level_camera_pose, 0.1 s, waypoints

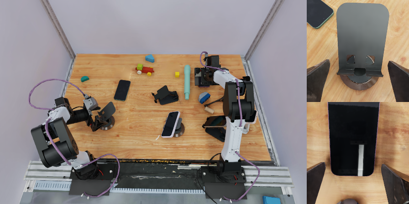R 292 941 694, -1 82 57, 100 0 1, 90. L -271 876 450, 79 43 44, 49 1 -87, 91. Camera 959, -1 86 51, 100 1 0
R573735424499582557600500501090 L432719362579543544549501413091

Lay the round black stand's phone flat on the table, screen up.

R573735424500582557600499501091 L433718363580541544548500412091
